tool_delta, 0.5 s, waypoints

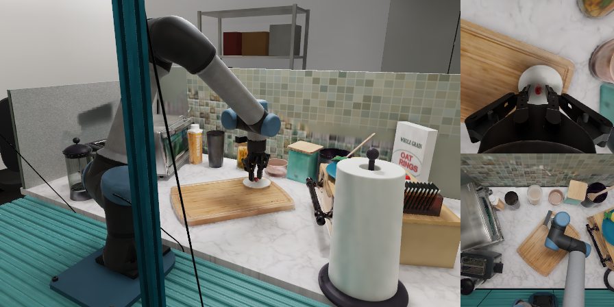R 104 469 1196, 0 100 0, 79 1 62, 34. Camera 527, 0 30 95, 100 0 0

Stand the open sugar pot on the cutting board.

R510527428500500485499
